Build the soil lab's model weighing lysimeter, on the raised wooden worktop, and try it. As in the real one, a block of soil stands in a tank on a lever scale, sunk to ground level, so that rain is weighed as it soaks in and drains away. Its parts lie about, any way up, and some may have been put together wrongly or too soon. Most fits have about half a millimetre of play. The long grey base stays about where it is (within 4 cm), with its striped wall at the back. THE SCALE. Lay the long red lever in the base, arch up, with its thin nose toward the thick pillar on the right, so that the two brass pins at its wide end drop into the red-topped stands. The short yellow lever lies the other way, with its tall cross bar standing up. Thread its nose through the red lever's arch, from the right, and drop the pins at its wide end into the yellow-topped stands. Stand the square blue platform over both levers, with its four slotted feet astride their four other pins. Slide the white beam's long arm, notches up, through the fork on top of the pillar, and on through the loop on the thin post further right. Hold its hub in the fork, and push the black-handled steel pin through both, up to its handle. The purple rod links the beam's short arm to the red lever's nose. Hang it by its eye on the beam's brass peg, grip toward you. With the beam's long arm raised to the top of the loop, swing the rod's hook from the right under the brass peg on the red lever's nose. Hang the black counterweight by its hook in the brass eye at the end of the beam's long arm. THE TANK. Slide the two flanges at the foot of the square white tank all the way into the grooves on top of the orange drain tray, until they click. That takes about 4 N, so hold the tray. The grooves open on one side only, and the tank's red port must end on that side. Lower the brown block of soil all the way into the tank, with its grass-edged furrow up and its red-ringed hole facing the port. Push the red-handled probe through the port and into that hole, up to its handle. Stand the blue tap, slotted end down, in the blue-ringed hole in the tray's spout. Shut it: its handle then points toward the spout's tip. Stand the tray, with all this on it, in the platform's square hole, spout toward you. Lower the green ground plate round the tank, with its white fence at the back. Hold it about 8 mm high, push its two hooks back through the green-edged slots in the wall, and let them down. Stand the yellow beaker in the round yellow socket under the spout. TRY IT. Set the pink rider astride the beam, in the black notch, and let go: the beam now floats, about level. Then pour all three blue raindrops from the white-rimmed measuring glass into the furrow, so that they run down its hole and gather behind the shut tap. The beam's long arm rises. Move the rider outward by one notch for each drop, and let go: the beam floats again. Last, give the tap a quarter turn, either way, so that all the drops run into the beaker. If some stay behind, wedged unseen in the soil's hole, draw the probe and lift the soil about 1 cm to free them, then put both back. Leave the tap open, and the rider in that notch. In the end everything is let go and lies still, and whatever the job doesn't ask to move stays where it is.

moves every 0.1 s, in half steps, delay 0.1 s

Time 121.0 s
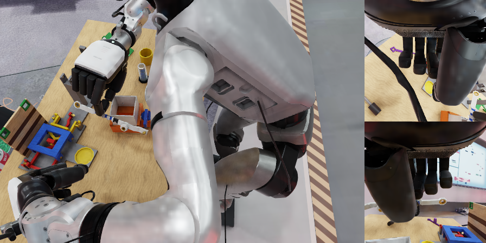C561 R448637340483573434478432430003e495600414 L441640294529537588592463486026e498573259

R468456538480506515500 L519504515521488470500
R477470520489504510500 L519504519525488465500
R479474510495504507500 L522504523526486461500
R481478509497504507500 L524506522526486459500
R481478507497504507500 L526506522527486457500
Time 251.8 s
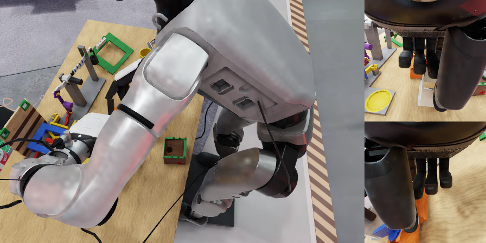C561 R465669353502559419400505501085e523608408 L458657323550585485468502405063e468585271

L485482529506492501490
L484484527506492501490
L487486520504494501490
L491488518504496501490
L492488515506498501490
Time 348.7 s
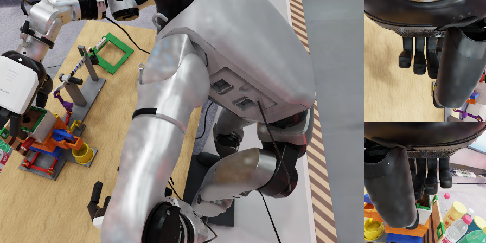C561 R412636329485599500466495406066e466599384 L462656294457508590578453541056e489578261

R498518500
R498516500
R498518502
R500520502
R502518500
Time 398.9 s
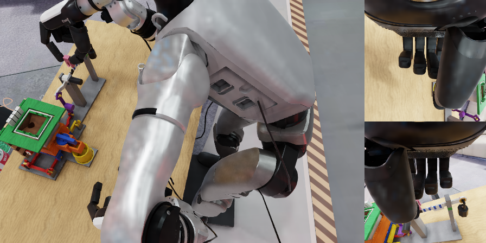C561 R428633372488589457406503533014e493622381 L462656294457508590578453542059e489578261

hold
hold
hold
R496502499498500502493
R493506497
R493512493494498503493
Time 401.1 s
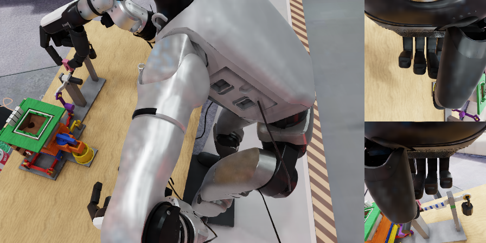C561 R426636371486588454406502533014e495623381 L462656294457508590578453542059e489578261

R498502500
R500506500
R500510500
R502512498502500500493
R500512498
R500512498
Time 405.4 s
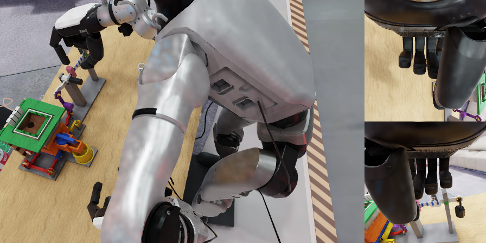C561 R434636370472590467406481528031e513623382 L462656294457508590578453542059e489578261

R531474465524484545505
R532478462524482545505
R532480458521480543505
R534486458521480541505
R537492455521478539505
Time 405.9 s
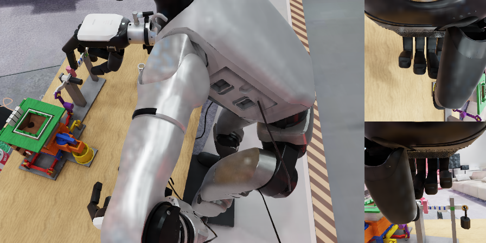C561 R442634363449583478414450510033e532617385 L462656294457508590578453542059e489578261

R539496457520476537506
R542498459520474535505
R546504462519474531505
R551508465519474529505
R554512473521472527506
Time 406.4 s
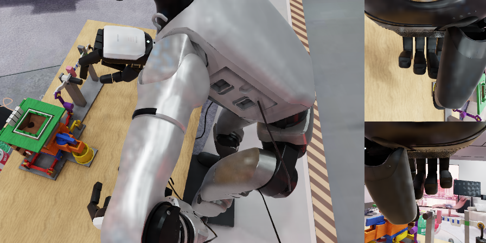C561 R450633356432570479432429484035e539611391 L462656294457508590578453542059e489578261

R555514477522470525506
R559516488526470522506
R560518496526472520505
R562520508530472519506
R563520516531474517505e493470544
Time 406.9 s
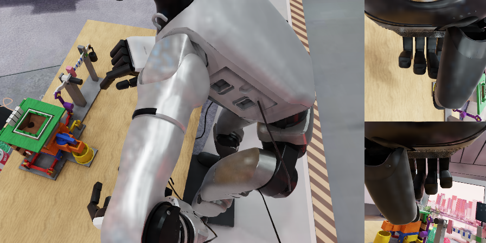C561 R461635353425561475452423457037e539606398 L462656294457508590578453542059e489578261

R564526530537476514506e491464544
R565528540536480512505
R563534550538484510506
R558536559542486511506
R537526542530492507505
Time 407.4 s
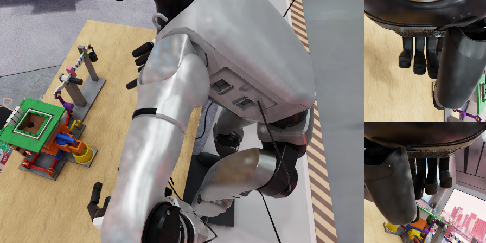C561 R473640361422559479470435430040e538600406 L462656294457508590578453542060e489578261

R534530545531494505505e492486515
R535538553535496504505e490488514
R532536547531498501505
R527542552531504503505
R526548559537502504505
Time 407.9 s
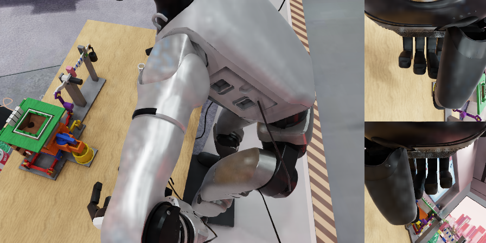C561 R478645369419557488477450417041e537598408 L462656294457508590578453542060e489578261

R525562567547504504506
R519564568550504506506
R516546546533504503505e489518496
R513544542531506503505e485522496
R513546540531508501505
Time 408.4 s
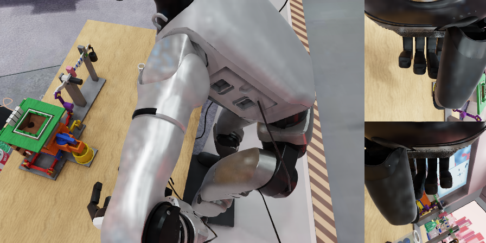C561 R479653378414552503479472406042e536602405 L462656294457508590578453542060e489578261

R513552544533512501505
R516538534522506496500
R514530524518502497505
R510528523518504499505
R506530525518506499500
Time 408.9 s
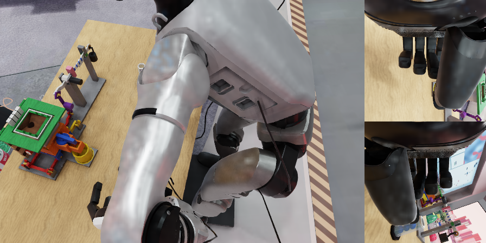C561 R479660383413548515475484404043e534607402 L462656294457508590578453542060e489578261

R510528523518504497500e490514491
R512524522516504497500e489512496
R514524522514504498500
R514526526514506498500
R512524524513506496500
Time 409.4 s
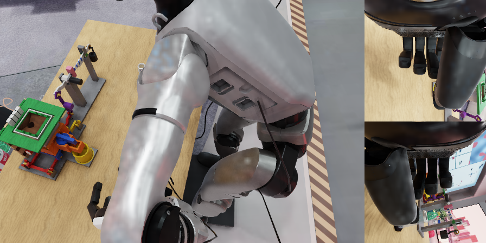C561 R478663384412544519475491404043e532611400 L462656294457508590578453542060e489578261

R512518522512506496500
R513512520507504495500
R514510514505504495500
R513508516505504495500
R513508518505504495500
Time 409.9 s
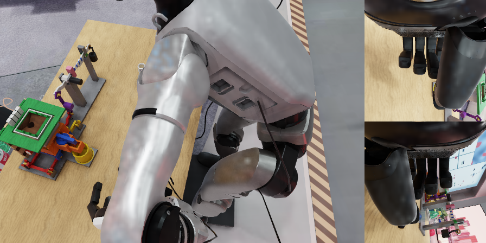C561 R478664385412543521474494404043e531612399 L462656294457508590578453542060e489578261

R512508514505502495500
R510506512503502495500
R508504509
R505504505
hold
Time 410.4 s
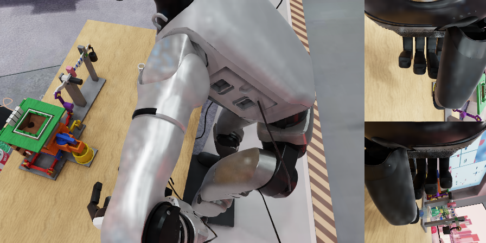C561 R479665386413544523473497404043e532612399 L462656294457508590578453542060e489578261

hold
hold
hold
R488508504500502500511
R477518510500502500511
R470522513500500500508
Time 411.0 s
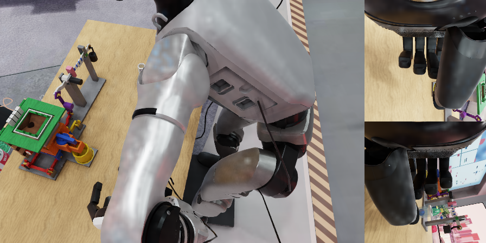C561 R478666387413544523473496404050e531613398 L462656294457508590578453542060e489578261

R472520517500500500505
R480514513502500498505
R482508511502502498505
R483504507500500500505
R479502497
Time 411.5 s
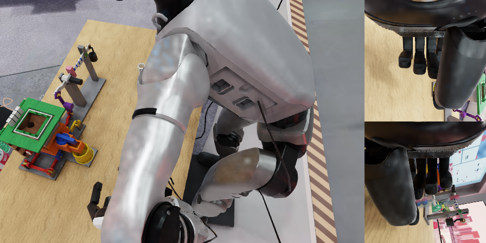C561 R473669389414545524472497404051e527615397 L462656294457508590578453542060e489578261

R486502500
R486502511
R483502509
R483500509
R489500508
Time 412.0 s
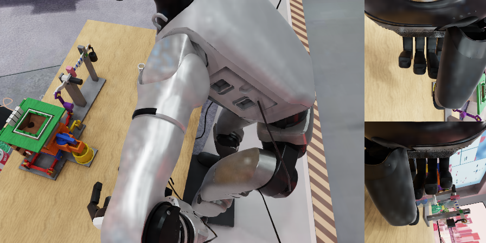C561 R470670389413545523473496404051e525616397 L462656294457508590578453542060e489578261

R493498505
R494498501
R494498503
R494498501
R496498501
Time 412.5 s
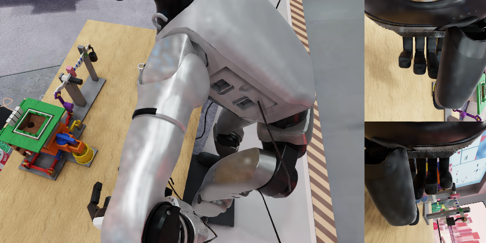C561 R470670390414545523472496404051e525616397 L462656294457508590578453542060e489578261

hold
hold
hold
R498500500500500500486
R496500501500500500486
R498500500500500500460
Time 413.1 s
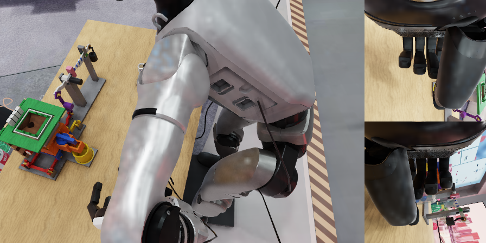C561 R469670390414544523472496404044e524616397 L462656294457508590578453542060e489578261

R500500498500500500460
R500500498500500500484
R502500498500500500484
R502500498502500500484
hold
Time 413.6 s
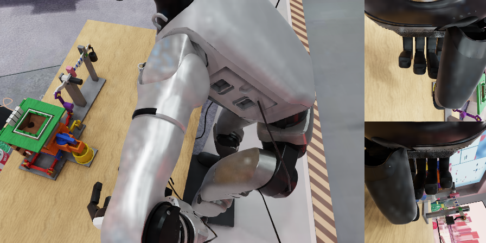C561 R469670390414544524471497404023e525616398 L462656294457508590578453542060e489578261

hold
hold
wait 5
R500476500498498500490
R498450498
R485436480483488497490
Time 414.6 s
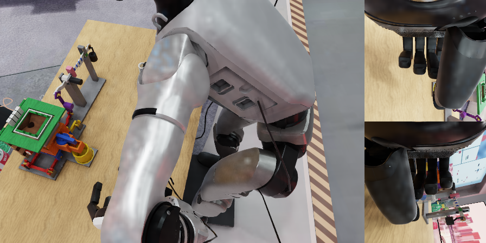C561 R470667393415546525472499404023e525613401 L462656294457508590578453542060e489578261

R468434455467480495490
R460442444458480491490
R460446444457484487490
R459450436461490484490
R458452432465494484490
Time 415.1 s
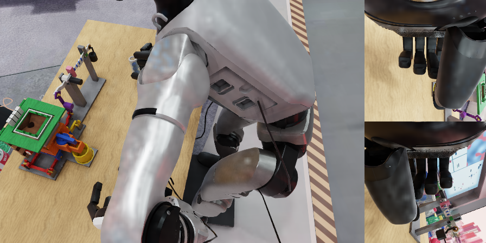C561 R464656383417555500485478404023e522601413 L462656294457508590578453542060e489578261

R459458438469496487490
R461458436474498488490
R459458434475502486490
R459456434478502487490
R459454426478502487490
